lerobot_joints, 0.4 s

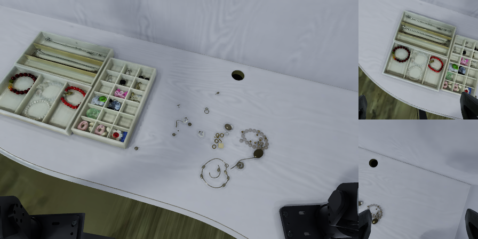R joints -13 78 99 -85 -5 -12, 276 -358 306, 46 -1 -89, 1 -100 2, 98. L joints 13 77 98 -83 7 12, 280 355 304, 48 -1 -88, -2 -100 1, 98. Camera -34 27 567, 46 -5 -89, -4 -100 3
{"right_j1.pos": -13.2, "right_j2.pos": 77.7, "right_j3.pos": 99.2, "right_j4.pos": -84.6, "right_j5.pos": -5.3, "right_j6.pos": -12.3, "right_grip.pos": 100, "left_j1.pos": 12.9, "left_j2.pos": 77.3, "left_j3.pos": 97.8, "left_j4.pos": -82.7, "left_j5.pos": 6.9, "left_j6.pos": 12.1, "left_grip.pos": 100}

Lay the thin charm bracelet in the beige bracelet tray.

{"right_j1.pos": -13.2, "right_j2.pos": 77.7, "right_j3.pos": 99.2, "right_j4.pos": -84.6, "right_j5.pos": -5.2, "right_j6.pos": -12.3, "right_grip.pos": 100, "left_j1.pos": 1.6, "left_j2.pos": 73.3, "left_j3.pos": 90.6, "left_j4.pos": -81.7, "left_j5.pos": 1.4, "left_j6.pos": 3.2, "left_grip.pos": 100}
